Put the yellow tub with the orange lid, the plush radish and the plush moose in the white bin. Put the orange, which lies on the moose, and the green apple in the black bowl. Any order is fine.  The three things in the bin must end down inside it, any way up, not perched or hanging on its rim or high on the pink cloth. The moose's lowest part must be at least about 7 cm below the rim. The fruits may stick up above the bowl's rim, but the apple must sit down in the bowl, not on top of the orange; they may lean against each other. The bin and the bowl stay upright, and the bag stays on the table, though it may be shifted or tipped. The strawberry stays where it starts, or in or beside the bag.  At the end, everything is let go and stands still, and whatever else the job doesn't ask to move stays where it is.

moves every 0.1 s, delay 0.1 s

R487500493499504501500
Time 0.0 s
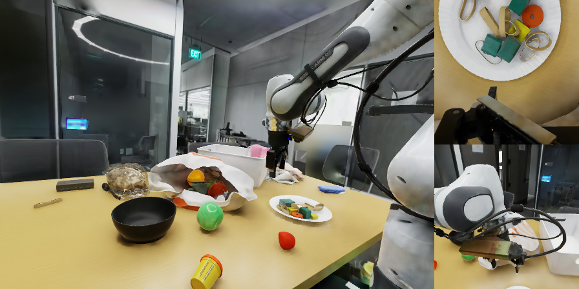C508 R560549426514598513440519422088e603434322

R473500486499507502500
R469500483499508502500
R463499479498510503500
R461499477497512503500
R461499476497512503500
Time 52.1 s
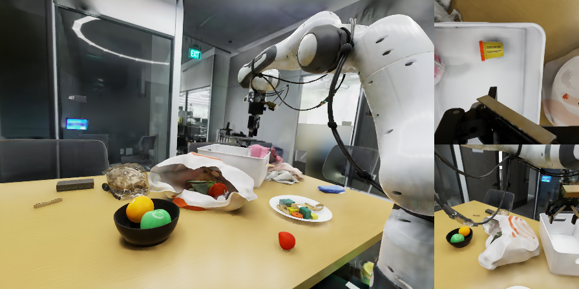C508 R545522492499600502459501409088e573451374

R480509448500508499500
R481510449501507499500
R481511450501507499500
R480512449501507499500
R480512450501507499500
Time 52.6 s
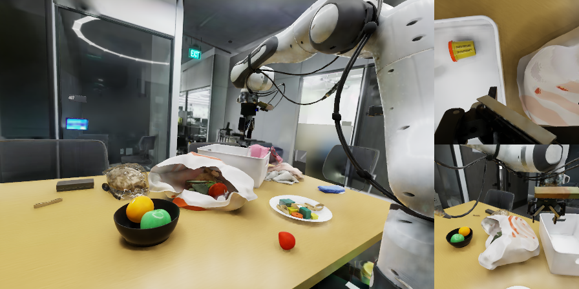C508 R534525478501600502451502413088e573445364

R481514451501507499500
R481515452501507499500
R482516453502507499500
R482518454502507499500
R483519454502507499500
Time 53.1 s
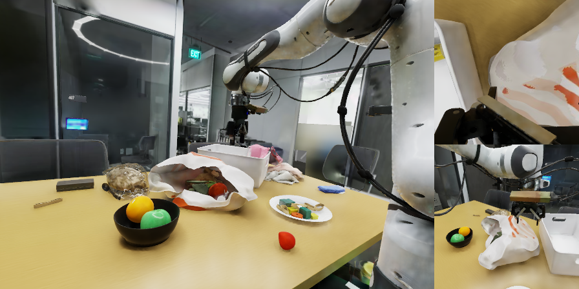C508 R523530464502600503444504417088e575441356

R484519456501507499500
R484521457501507499500
R485521459502506499500
R488520462502506499500
R493516469502505499500
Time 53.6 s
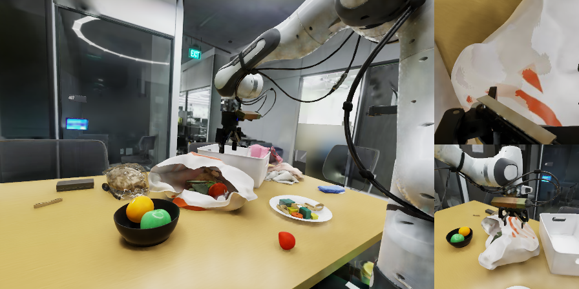C508 R513538450502600504437505423088e575439351

R496513473501504499500
R499511478501504499500
R500510481501503499500
R501509483
R502507484501502499500
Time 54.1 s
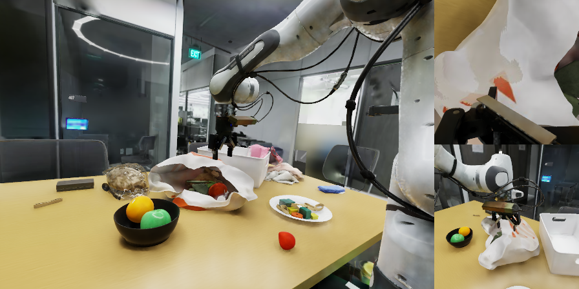C508 R508543443503600505433505426088e575439349

R503506485
R503506486
R503505486501502499500
R503505486
R504504488
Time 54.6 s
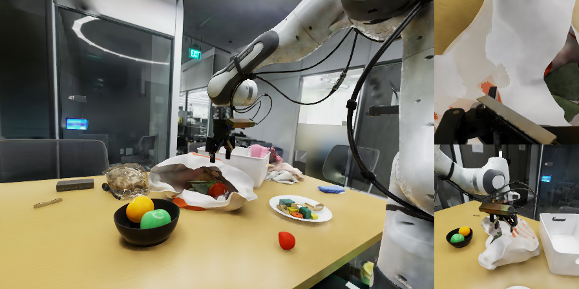C508 R506545441503600505432505427088e574439349

R506502490
R507501492
R508500493
R508500493
R508500493
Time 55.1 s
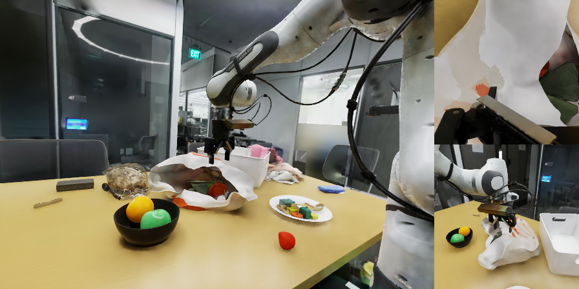C508 R505546439503600505431506428088e574439349

R507500494
R505500495
R503500498
hold
hold
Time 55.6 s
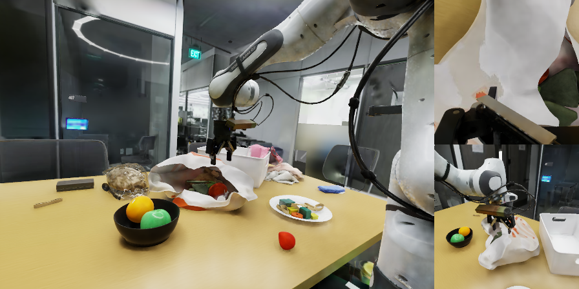C508 R507546437504600506431507428088e576438347

R500500502
R499501502
hold
hold
hold
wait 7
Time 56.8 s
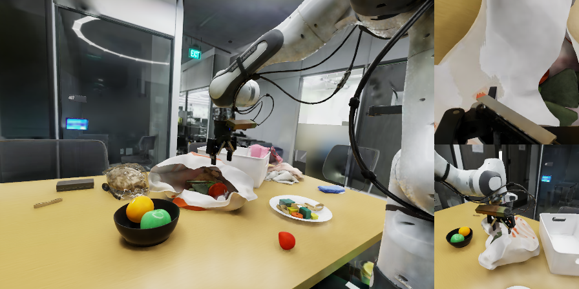C508 R507546437504600506431507428088e576438347

hold
R499499501
hold
hold
hold
hold
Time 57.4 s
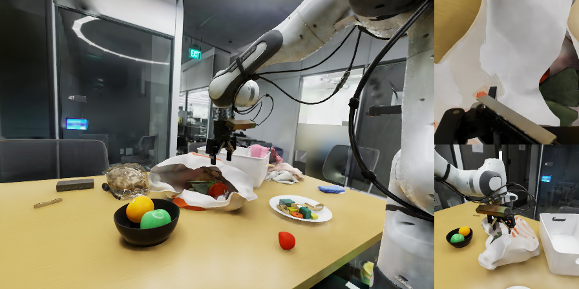C508 R507546438504600506431507428088e575438348

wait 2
R501514500
R501529501500499500500
R501533501
R502542501
R502546500
R503546500
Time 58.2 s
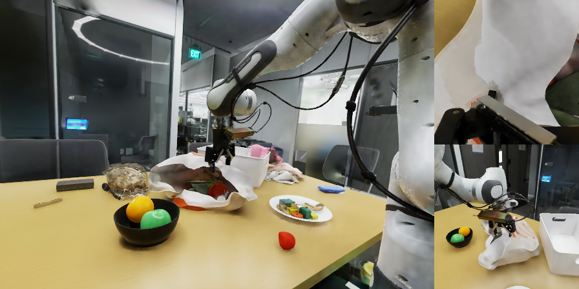C508 R507555439505600506432508427088e572440351

R503542499
R503538499
R503534499
R503532499
R503531499
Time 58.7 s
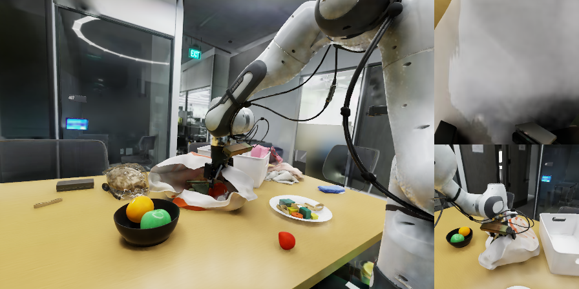C508 R507570440506600507432509427088e566443356

R504530499
R504522498
R503514498499499503500
R503507497499499503500
R502502496499499503500
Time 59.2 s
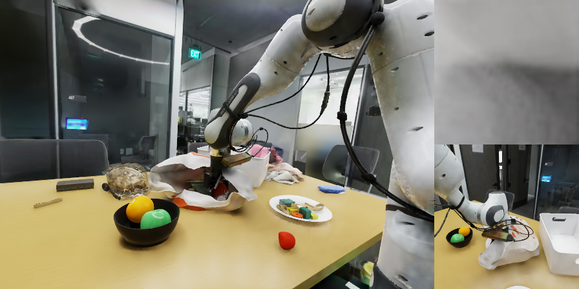C508 R507579441506600507432509427088e562446359

R503500496499499503460
R503500496498499503460
R503500496498499503460
R503500495499499502460
R503501494499499501460
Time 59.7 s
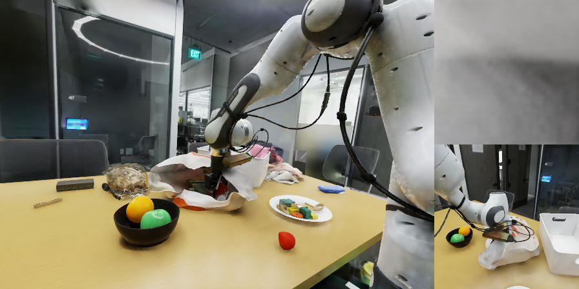C508 R507579441505600507432508427070e562446359

R502501494499500501460
R502501495499500500460
R501501496
R501501497
R500501498
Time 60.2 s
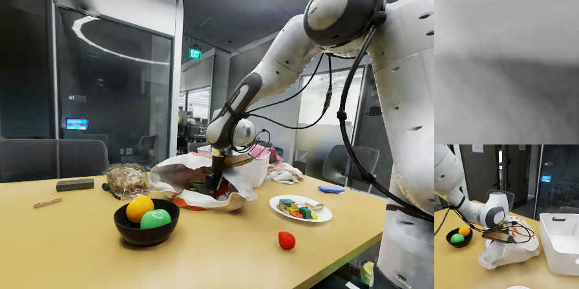C508 R508579440504600506432507427070e563446359

hold
R501483498
R503465496
R504445494
R506428494
R506418497502498500490
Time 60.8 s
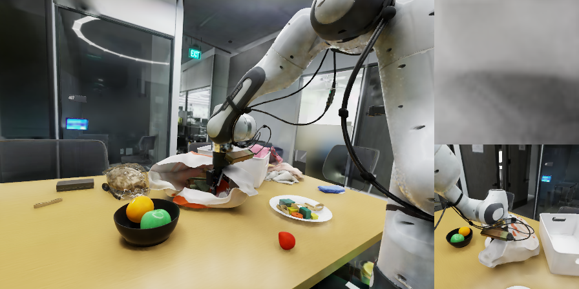C508 R508573438503600505432506427070e567443356

R505414500503496501490
R507416508503494501490
R508418516503494500490
R512424530504494500490
R516429542504494500490
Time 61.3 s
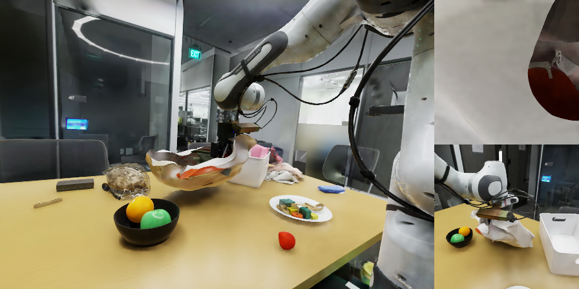C508 R509545438499600507436504423070e579437346

R517443544503496499490
R515454541502497498490
R508470529501498498490
R502482519
R499491512
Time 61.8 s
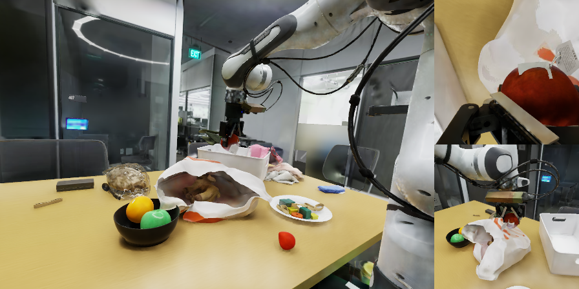C508 R515528449497599510440506420070e582436345

R498494510
R498494510
R498493510
R498494508
R499495505
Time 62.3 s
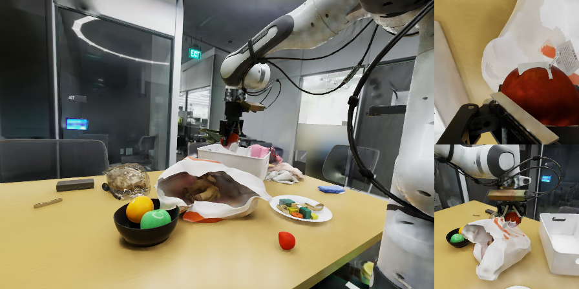C508 R515527451498600510440507420070e581437346

R499497502
hold
hold
hold
hold
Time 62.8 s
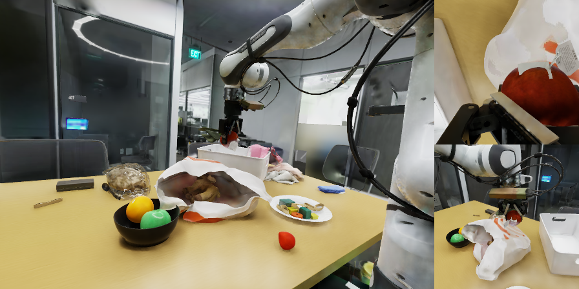C508 R514526452498599510440507420070e580437347

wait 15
R505499513502500500490
R510499528503499501490
R511499534503499501490
R512499545504499501490
R511500552505498501490
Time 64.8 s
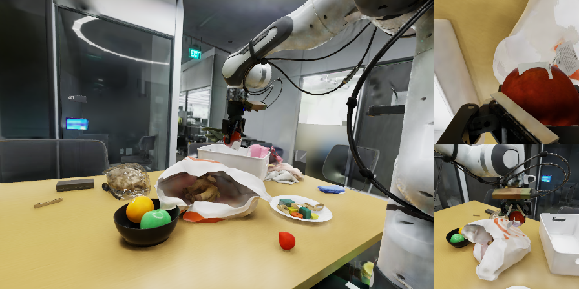C508 R518525456498599512440508420070e580437347

R509501557505498502490
R508502559505498502490
R507502560504498502490
R506502560504498503490
R506502561504498503490
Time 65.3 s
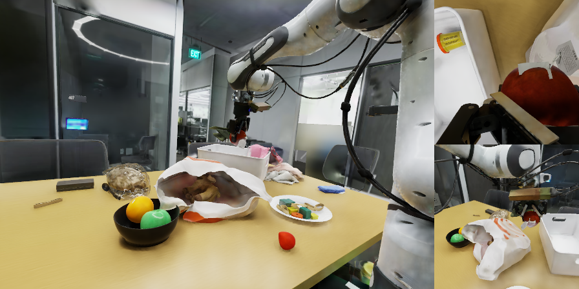C508 R525524471498598517442513420070e578439353

R506502561504498503490
R506503561504498503490
R506503561504498503490
R506503562504498503490
R507503562505497503490
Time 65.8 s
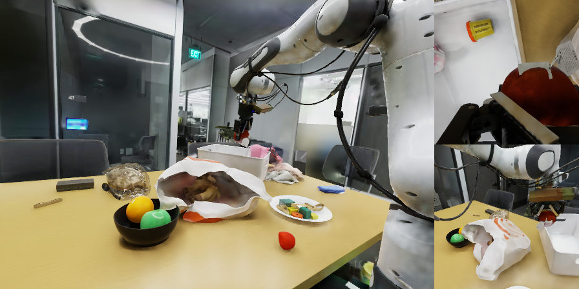C508 R532524489497598522443516420070e574444362

R507504563505497503490
R507506563505497503490
R507507562505498503490
R506514560504498503490
R505522559504498503490
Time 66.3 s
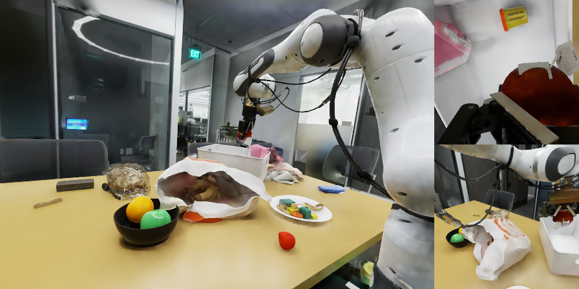C508 R538524506495596527444520420070e571451372

R504527556503497503490
R501537548501497502490
R498545541498498502490
R496549534496498502490
R493552526496499502490
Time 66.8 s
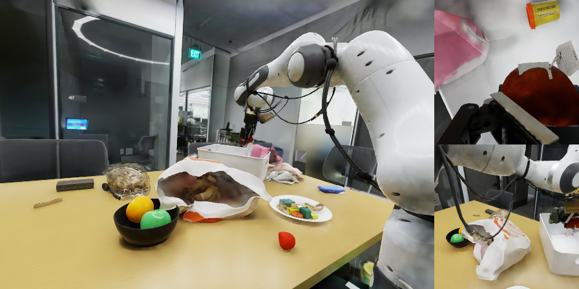C508 R543534519496596527445521419070e570461383

R493553519495499502490
R492553514495499502490
R492553511495499503490
R493553510496499503490
R494552510497499504490
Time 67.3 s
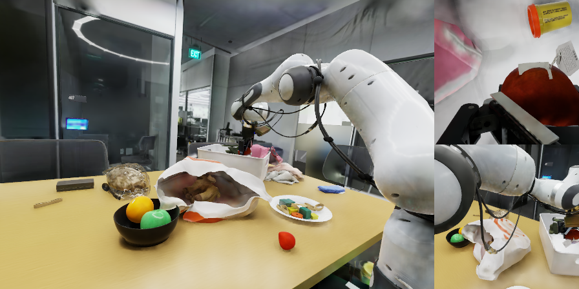C508 R543552522498598522445517418070e568471391

R494538511499499504490
R494535512499499504490
R493531512500499504490
R493530512500499504490
R493529511500499505490
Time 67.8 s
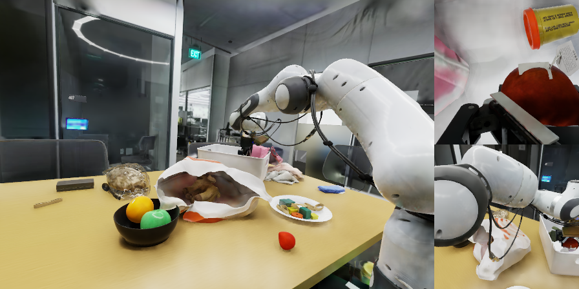C508 R543565522499598518446515417070e567476394

R494527511500499505490
R494524511500499505490
R494520511500499505490
R494517511500499505490
R494517511501500505490
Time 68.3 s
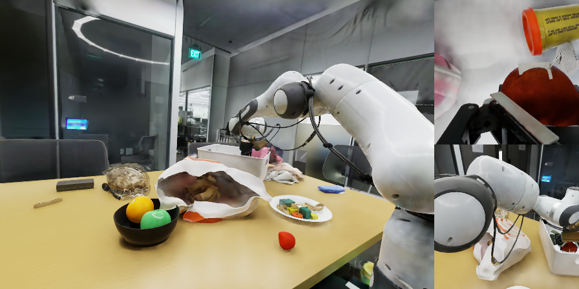C508 R543571522499599517446514417070e566480396

R494517510501500504490
R494518509500500504490
R494516509500500504518
R494513509501500505518
R494511509501500505518
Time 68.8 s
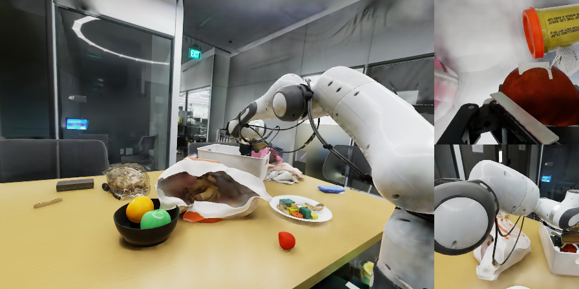C508 R543574522500599517446514417070e566481397

R494509509501500505517
R494509509501500505508
R494509508500500505500
R496509508500499504500
R498507506
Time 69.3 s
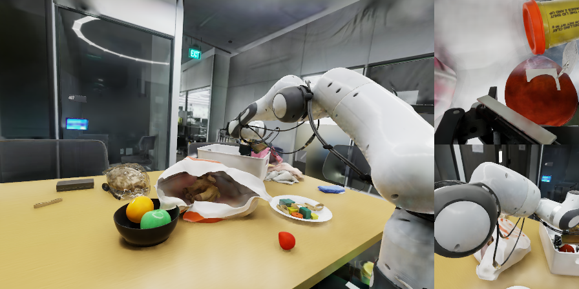C508 R541575523497598517446513417088e567483397

R499504504
R498501502
R498499500
R499498499
R500499498
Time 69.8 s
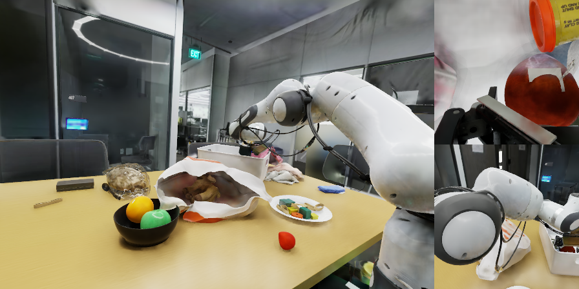C508 R541577525495598518446512417088e568485399

R501500498
R501500498
R501500498
R501500498
R501500498
R501500498
R501500498
R501500498
R501500498
R501500498
R501500498
R501500498
R501500498
R501500498
R501500498
R501500498
R501499498
hold
hold
R500498499
R500498499
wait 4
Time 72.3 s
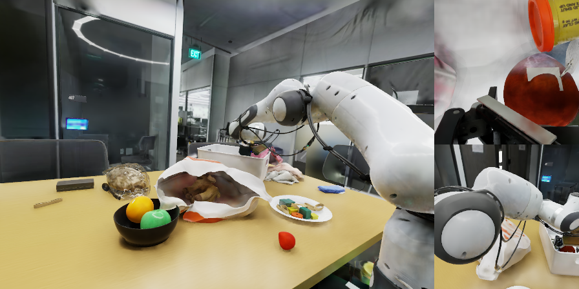C508 R541577525495598517446512417088e567485399

hold
hold
R501482497
R502464494
R503445490
R504432486
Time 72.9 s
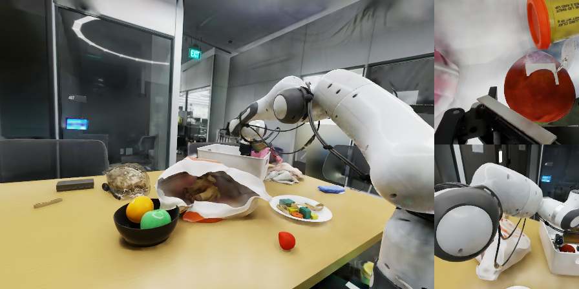C508 R541572524495598517446512417088e568482397

R505428482
R506429480
R506432479
R505435478
R501439472
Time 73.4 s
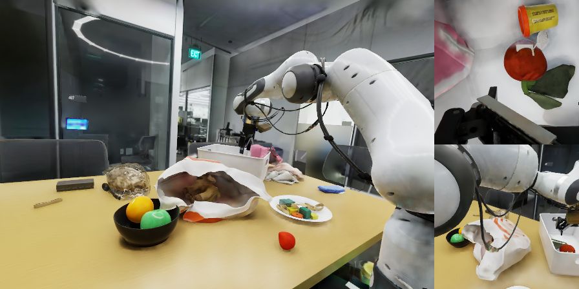C508 R542544519494598517447511416088e570468390

R496443467
R490456463501508500500
R486467461502513502500
R483481458502517504500
R482490458503519505500
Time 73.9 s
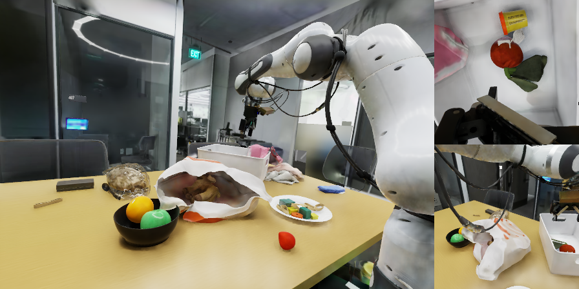C508 R539524506493598517442510419088e572455378

R480498460504520506500
R479502460504520506500
R478504461505520506500
R478504462505520506500
R478504462505519507500
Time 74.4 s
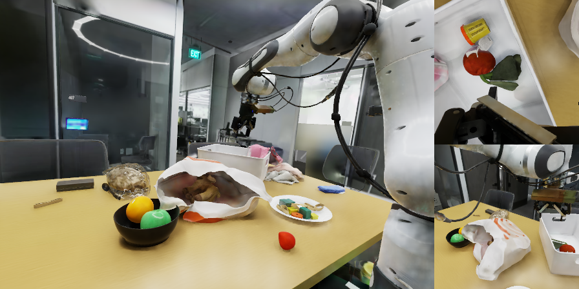C508 R530523490491598519425506435088e574445364

R478504463506519507500
R478504463506520507500
R477504464506520507500
R476504464506520507500
R475504465506519507500
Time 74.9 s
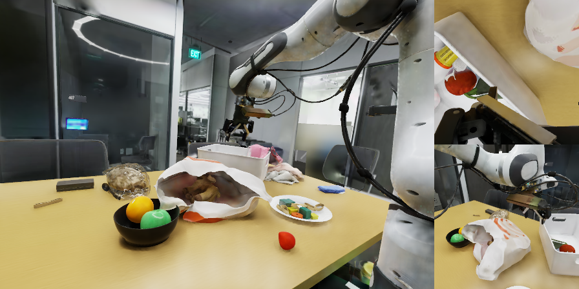C508 R522527474489596524411501454088e578439353

R475504465506519508500
R474504466506519508500
R474505467506520508500
R474506468506520508500
R474507469506519509500
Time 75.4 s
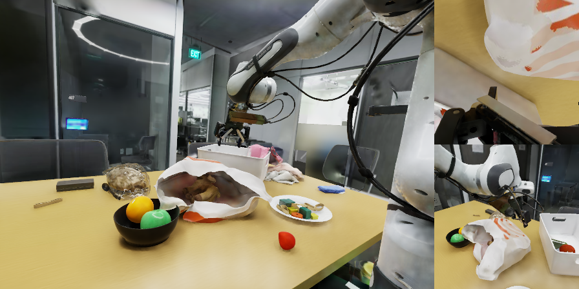C508 R513532459488595530403496476088e583436345

R473507469506519509500
R473508470506519509500
R473508470506519509500
R473508472505519509500
R474508475505517509500
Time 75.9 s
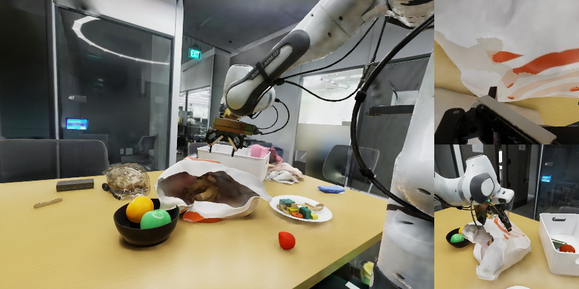C508 R505539444489593536401489499088e585435340

R478504483504514508500
R480502488504512507500
R482501492504510507500
R483499494504509506500
R484499496504508506500
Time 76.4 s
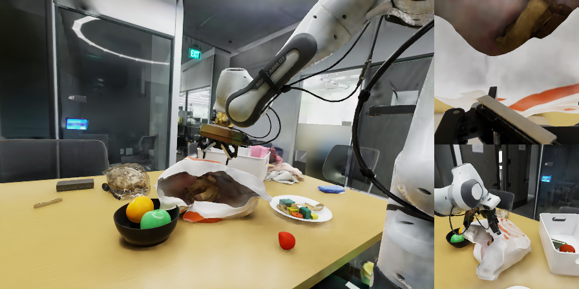C508 R500544435490591539402484514088e585435338

R484497498504506505500
R485496500504505505500
R485496500503505505500
R485496501503505505500
R484497500503505505500
